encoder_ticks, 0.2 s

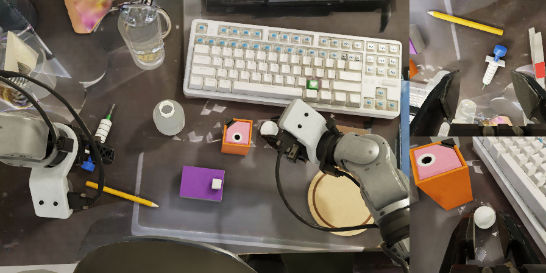R joints -30 -43 37 13 25 10 40, 292 -85 18, 31 72 -62, 92 -39 1, 27. L joints -47 92 -53 -18 38 -49 -40, 201 189 71, 10 -19 -98, -4 98 -20, 63. Camera 100 0 729, 23 3 -97, 14 -99 0
1703,1554,2474,2197,2333,2162,2506,27,1516,3092,1447,1849,2475,1487,1590,63

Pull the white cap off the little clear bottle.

1702,1552,2476,2199,2333,2166,2509,0,1530,3104,1450,1800,2548,1501,1600,64
